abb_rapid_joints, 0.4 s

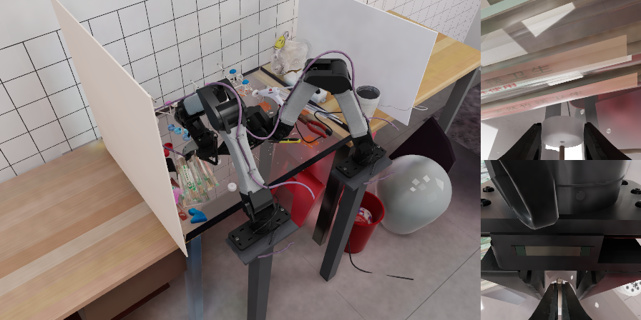R joints 47 118 50 37 -7 -4, 323 150 54, 49 71 -51, 82 -57 -1, 2. L joints -3 124 81 -60 17 -56, 334 166 16, -22 -28 -93, 82 -58 -2, 29. Camera -520 706 1072, 55 -42 -73, -61 -79 0
T_ROB_R: MoveAbsJ [47.2,117.9,49.9,37.4,-6.8,-3.5], vmax, fine, tool0;
T_ROB_R: g_MoveTo 2.4;
T_ROB_L: MoveAbsJ [-2.6,123.9,81.4,-60.0,16.7,-55.9], vmax, fine, tool0;
T_ROB_L: g_MoveTo 29.2;

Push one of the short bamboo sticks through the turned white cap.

T_ROB_R: MoveAbsJ [47.6,118.5,49.8,39.7,-6.6,-3.2], vmax, fine, tool0;
T_ROB_R: g_MoveTo 0.0;
T_ROB_L: g_MoveTo 25.6;
